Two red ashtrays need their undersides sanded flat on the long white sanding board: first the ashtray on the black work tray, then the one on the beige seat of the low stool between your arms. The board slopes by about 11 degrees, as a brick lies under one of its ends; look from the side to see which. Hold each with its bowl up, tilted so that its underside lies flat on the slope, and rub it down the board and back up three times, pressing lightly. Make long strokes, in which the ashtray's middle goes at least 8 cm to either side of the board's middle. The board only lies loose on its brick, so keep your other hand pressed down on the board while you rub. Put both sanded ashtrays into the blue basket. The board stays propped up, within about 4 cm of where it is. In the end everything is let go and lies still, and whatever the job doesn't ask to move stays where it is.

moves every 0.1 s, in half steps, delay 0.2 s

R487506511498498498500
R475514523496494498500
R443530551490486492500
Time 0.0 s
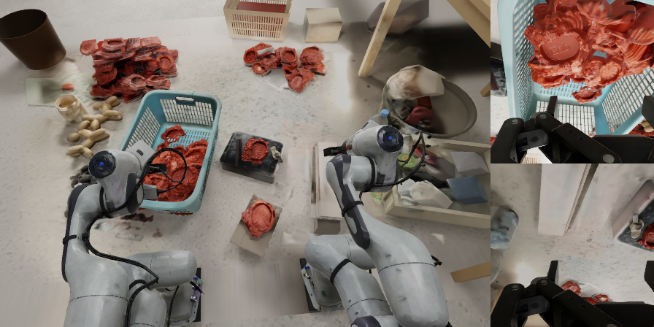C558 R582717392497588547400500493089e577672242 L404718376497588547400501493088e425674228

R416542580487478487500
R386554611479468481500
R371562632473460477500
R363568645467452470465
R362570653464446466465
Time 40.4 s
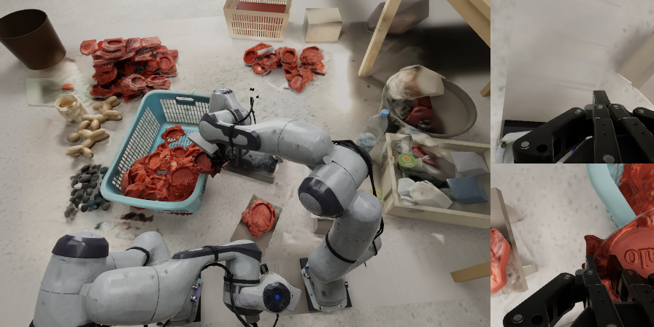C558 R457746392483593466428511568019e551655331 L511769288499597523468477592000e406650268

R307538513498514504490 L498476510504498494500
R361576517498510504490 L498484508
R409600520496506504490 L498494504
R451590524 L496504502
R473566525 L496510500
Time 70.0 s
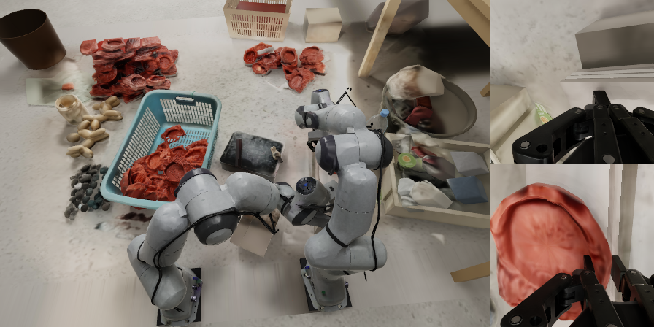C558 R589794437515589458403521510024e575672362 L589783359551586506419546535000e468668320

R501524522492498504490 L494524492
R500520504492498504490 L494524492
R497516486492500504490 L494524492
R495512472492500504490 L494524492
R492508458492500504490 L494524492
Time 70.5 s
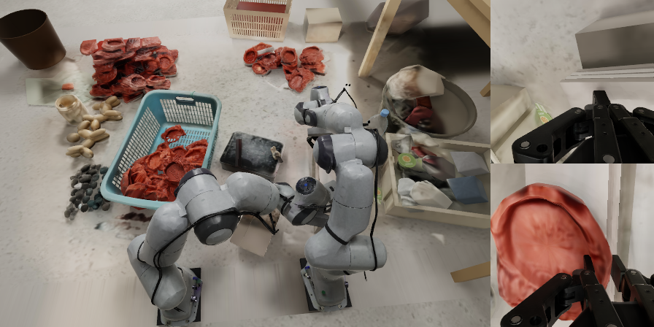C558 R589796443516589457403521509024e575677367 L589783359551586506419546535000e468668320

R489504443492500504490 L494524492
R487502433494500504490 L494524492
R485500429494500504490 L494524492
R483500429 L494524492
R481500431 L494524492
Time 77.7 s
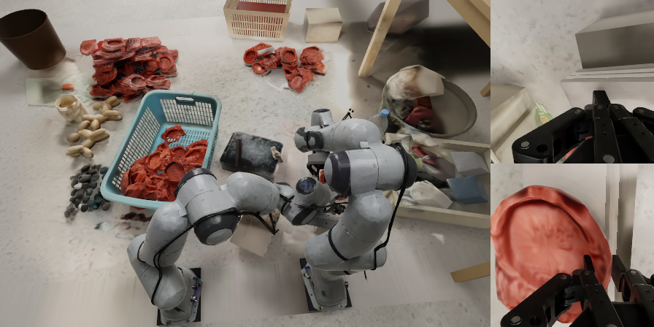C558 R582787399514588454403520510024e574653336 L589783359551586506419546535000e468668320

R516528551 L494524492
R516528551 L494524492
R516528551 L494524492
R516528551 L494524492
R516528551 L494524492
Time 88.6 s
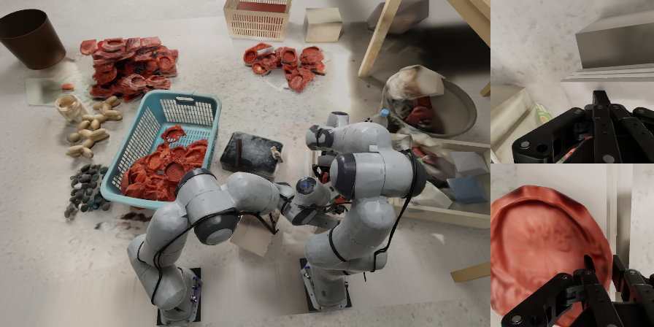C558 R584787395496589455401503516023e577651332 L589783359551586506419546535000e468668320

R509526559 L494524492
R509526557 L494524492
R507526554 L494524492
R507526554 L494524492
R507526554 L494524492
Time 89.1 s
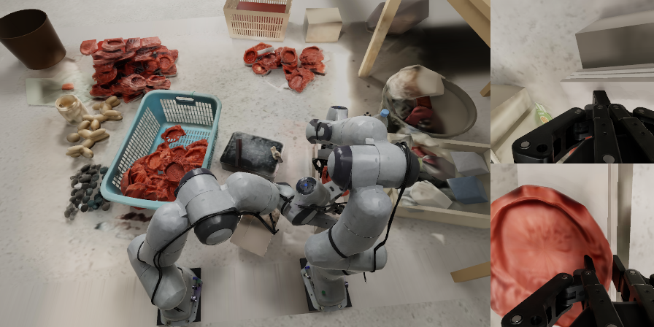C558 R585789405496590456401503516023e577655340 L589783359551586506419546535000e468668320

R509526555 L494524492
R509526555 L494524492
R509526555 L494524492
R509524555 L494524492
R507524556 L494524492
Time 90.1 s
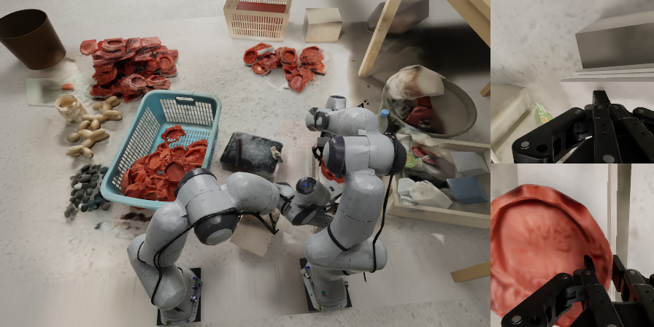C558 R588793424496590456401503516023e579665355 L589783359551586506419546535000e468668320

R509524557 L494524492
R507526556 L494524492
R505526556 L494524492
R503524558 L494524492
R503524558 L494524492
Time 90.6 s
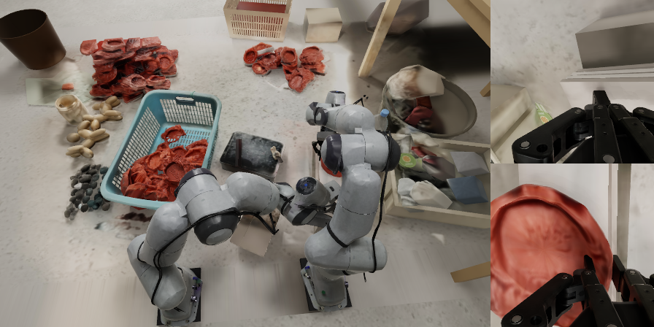C558 R590795433496590456401503516023e579671361 L589783359551586506419546535000e468668320

R504522550 L494524492
R504520544 L494524492
R501516524 L494524492
R500512508 L494524492
R497508488 L494524492
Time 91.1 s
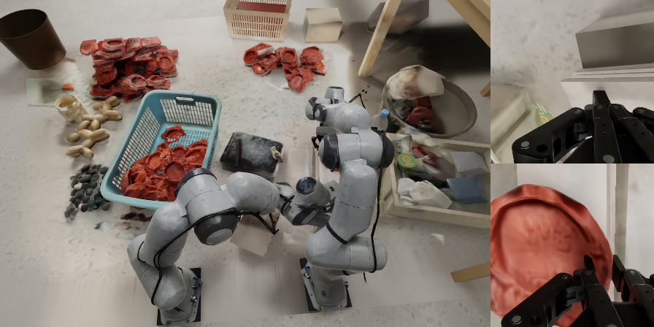C558 R590797443496590456401503516023e580678367 L589783359551586506419546535000e468668320

R493506476 L494524492
R490504459 L494524492
R489500443 L494524492
R485498431 L494524492
R486496427 L494524492
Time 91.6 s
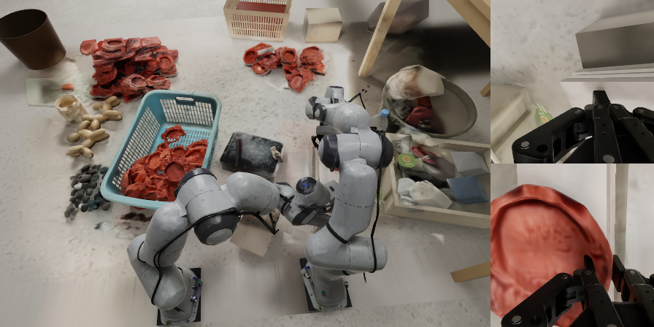C558 R590797442496589455401503516023e580678367 L589783359551586506419546535000e468668320

R486496427 L494524492
R483498429 L494524492
R483498429 L494524492
R483498431 L494524492
R483498431 L494524492
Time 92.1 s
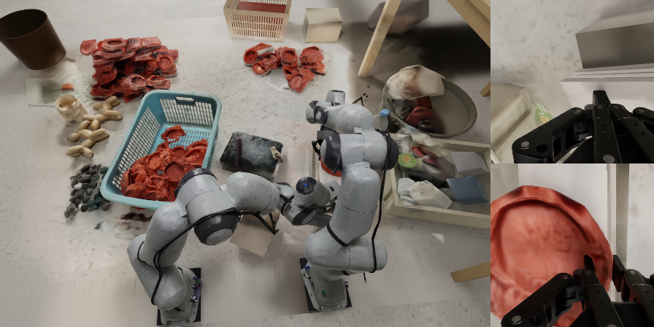C558 R589795432495589454401503516023e579672362 L589783359551586506419546535000e468668320

R483498431 L494524492
R483498431 L494524492
R483498431 L494524492
R483498431 L494524492
R483498431 L494524492
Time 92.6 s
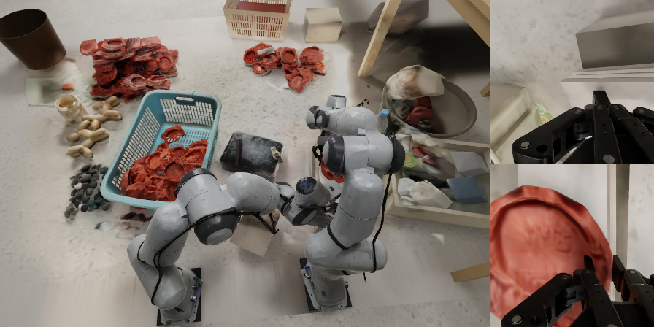C558 R588793423495588454401503516023e579665355 L589783359551586506419546535000e468668320

R485498431 L494524492
R485498431 L494524492
R485498431506500496490 L494524492
R485496431506500496490 L494524492
R485496431506500496490 L494524492
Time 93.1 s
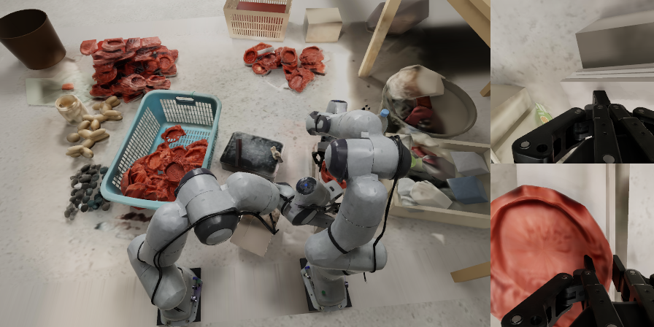C558 R586791413494588453401502516023e578660348 L589783359551586506419546535000e468668320

R487496431504500496490 L494524492
R487496433504500496490 L494524492
R487498435506500496490 L494524492
R487498435506500496490 L494524492
R487496435506500496490 L494524492
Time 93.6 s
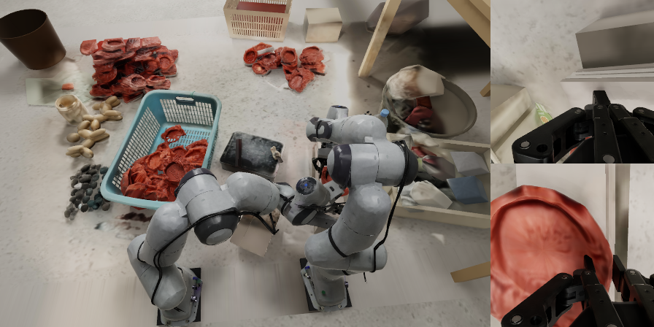C558 R584789403494588453401502516023e577655340 L589783359551586506419546535000e468668320

R489496433506500494490 L494524492
R489496433506500494490 L494524492
R491498441506500494490 L494524492
R493500448506500494490 L494524492
R494502462506500494490 L494524492
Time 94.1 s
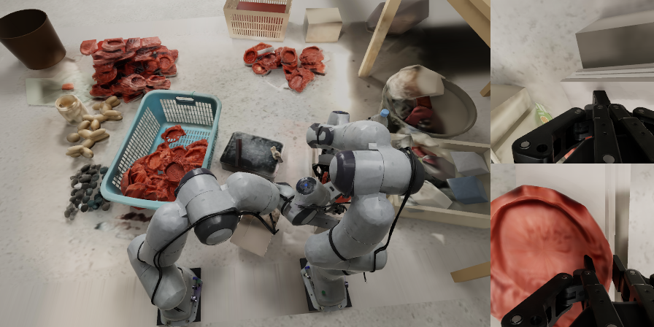C558 R583787394494588453401501516023e577652333 L589783359551586506419546535000e468668320

R495506474506500494490 L494524492
R498496490506500494490 L494524492
R500488502506500494490 L494524492
R500488504504500494490 L494524492
R500490502504500494490 L494524492
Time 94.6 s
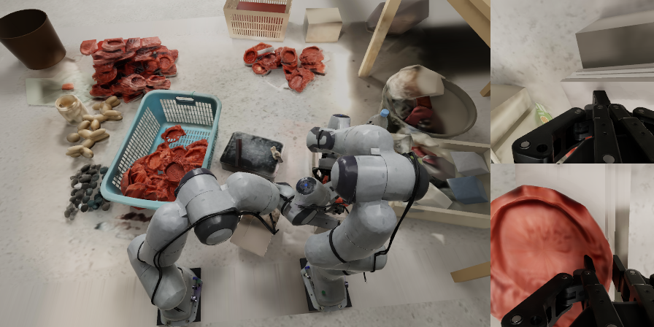C558 R582786389493588454401501516023e576650328 L589783359551586506419546535000e468668320

R500492500504500494490 L494524492
R500494498502500494490 L494524492
R500496498502500494490 L494524492
R500496498502500494490 L494524492
R500496498502500494490 L494524492
R502496496 L494524492
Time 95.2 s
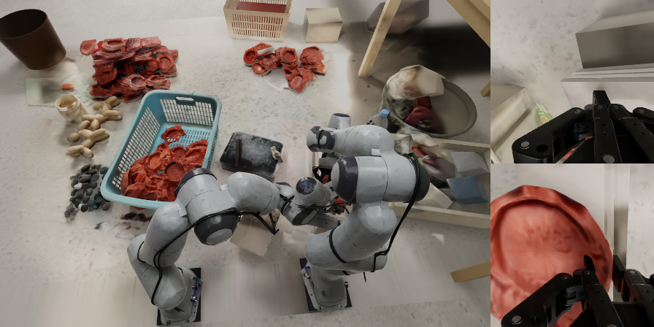C558 R582785390494589455401501516023e576650327 L589783359551586506419546535000e468668320

R506500494 L494524492
R506502494 L494524492
R506504494 L494524492
R504504498 L494524492
L494524492
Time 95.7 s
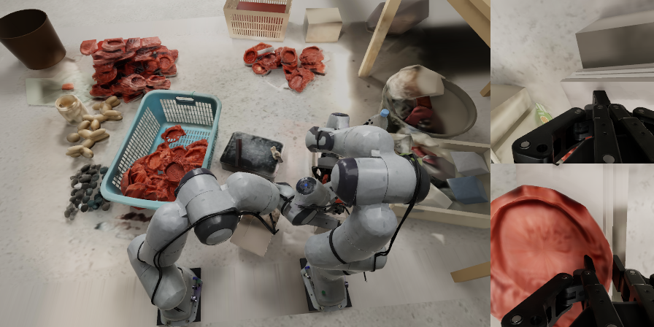C558 R582784390495589455401503516023e576649326 L589783359551586506419546535000e468668320

R500502504 L494524492
L494524492
L494524492
L494524492
L494524492
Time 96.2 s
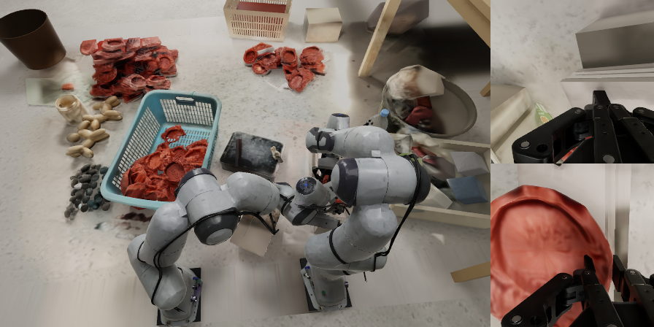C558 R582784389496589455401503516023e576649326 L589783359551586506419546535000e468668320

L494524492
R498508496500500504490 L494524492
R496514490500502508490 L494524492
R496516490500502508490 L494524492
R496518492500502508490 L494524492
R496514502500500508490 L494524492
R496512510500500508490 L494524492
R499516520500500508490 L494524492
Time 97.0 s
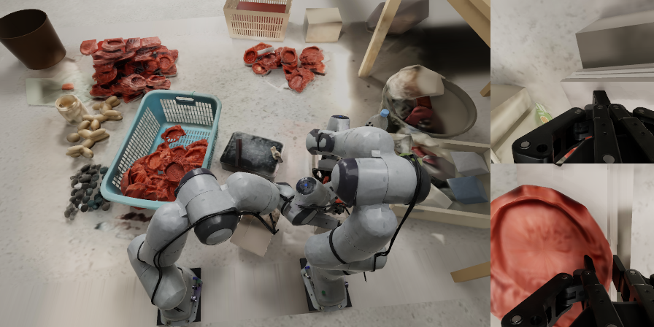C558 R583786388496589455401503516023e576649326 L589783359551586506419546535000e468668320

R501518530500500508490 L494524492
R504522544500500508490 L494524492
R507526554498500508490 L494524492
R509528563498500508490 L494524492
R509528569498500510490 L494524492
R507528568496500510490 L494524492
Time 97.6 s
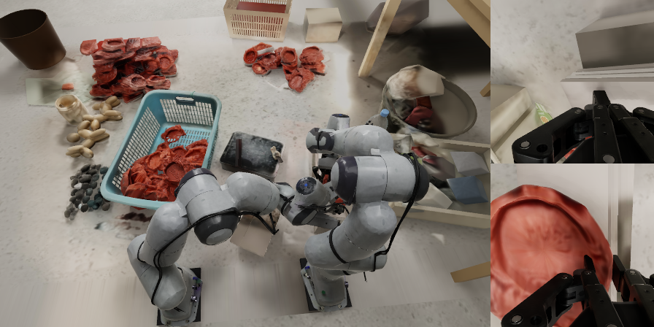C558 R584787393496590457401504517023e576650329 L589783359551586506419546535000e468668320

R507528568496500510490 L494524492
R505526566496500510490 L494524492
R503526562494500510490 L494524492
R503526560494500510490 L494524492
R503526558493500512490 L494524492
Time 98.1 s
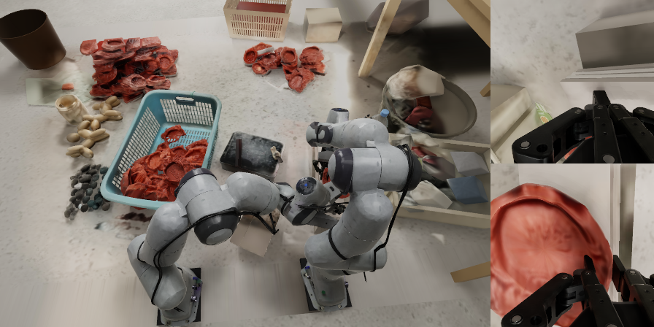C558 R586789403497591458401504516023e577654337 L589783359551586506419546535000e468668320

R503524558491500512490 L494524492
R503524558491500512490 L494524492
R501526558491502512490 L494524492
R501526558491502512490 L494524492
R501524558493502512490 L494524492
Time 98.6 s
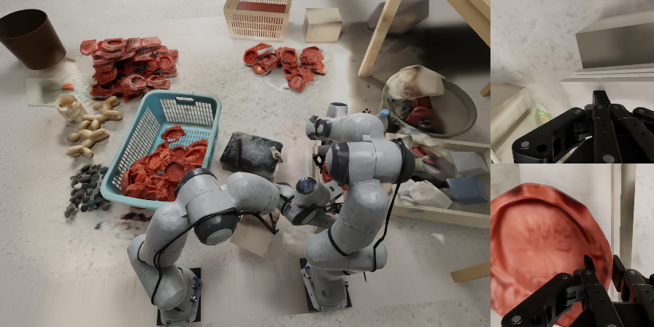C558 R587791413497591458401504516023e577658345 L589783359551586506419546535000e468668320

R501524558493500512490 L494524492
R501524558493500512490 L494524492
R501524558491500512490 L494524492
R501524558491500512490 L494524492
R501526558491500512490 L494524492
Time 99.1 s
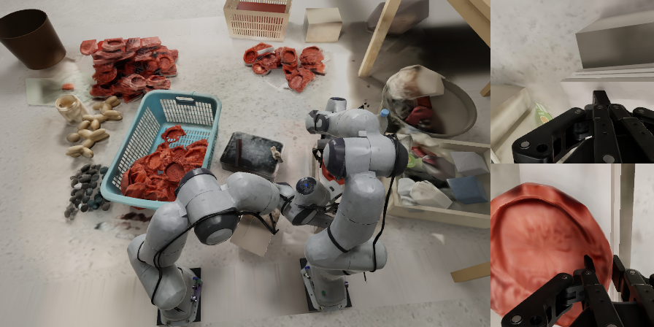C558 R589793422497591458401505516023e578663352 L589783359551586506419546535000e468668320

R501526558493500514490 L494524492
R501526556493502514490 L494524492
R501526556493502514490 L494524492
R499526556493500512490 L494524492
R497526558493500512490 L494524492
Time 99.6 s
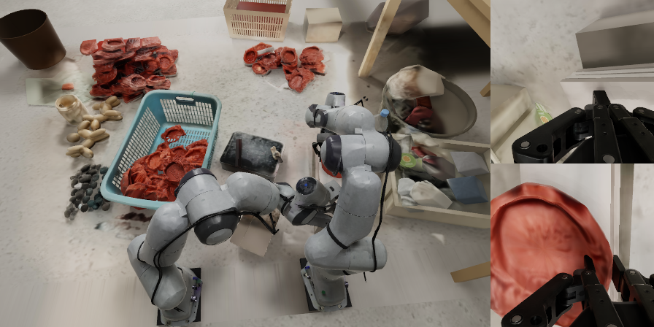C558 R590794432497591458401505516023e578669359 L589783359551586506419546535000e468668320

R495526558493500512490 L494524492
R494524550493500514490 L494524492
R494524544493500514490 L494524492
R491520524491500514490 L494524492
R490516506493500514490 L494524492
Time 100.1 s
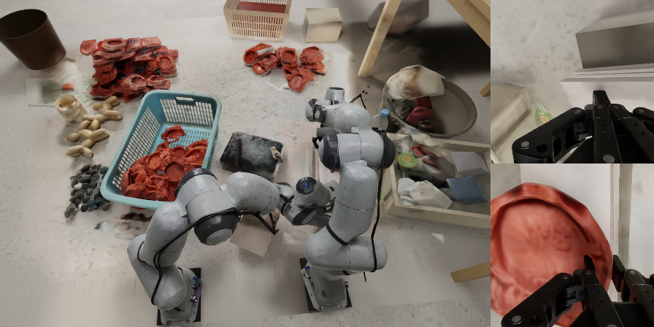C558 R591796441498591458402505517023e579675365 L589783359551586506419546535000e468668320

R489512485493500514490 L494524492
R485510473493500514490 L494524492
R482506457493500514490 L494524492
R481502445493500514490 L494524492
R479498433495500514490 L494524492
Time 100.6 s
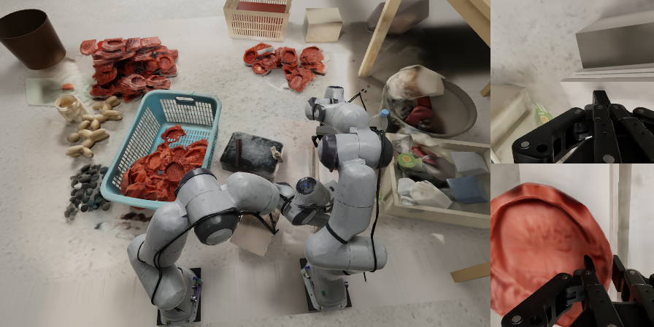C558 R591797443498590457401505516023e579677367 L589783359551586506419546535000e468668320

R477498429495500512490 L494524492
R477498429497500512490 L494524492
R475498429499500512490 L494524492
R475498431499500512490 L494524492
R475498431499500512490 L494524492
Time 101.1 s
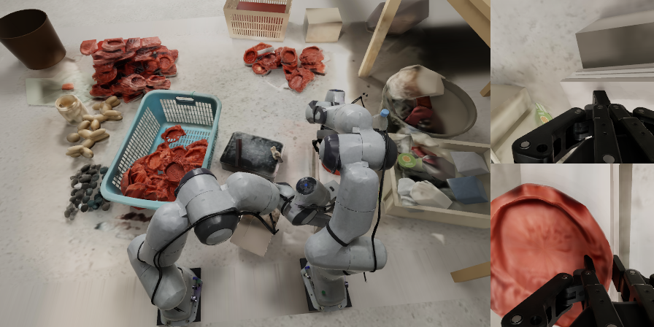C558 R590795434497590456402505517023e579672362 L589783359551586506419546535000e468668320

R475498433500500510490 L494524492
R475498435500500510490 L494524492
R475498435500500510490 L494524492
R477498435500500510490 L492524492
R477498435500500510490 L492524492
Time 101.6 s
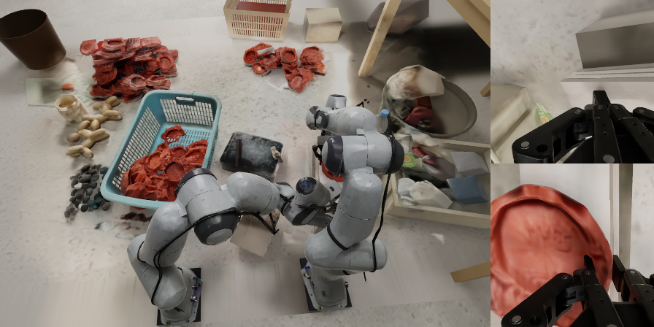C558 R589793423496590456401504517023e578665355 L589783359551586506419546535000e469668320

R477498435500500510490 L492524492
R477498435500500510490 L492524492
R477498435500500508490 L492524492
R479498435500500508490 L492524492
R479498435500500508490 L492524492
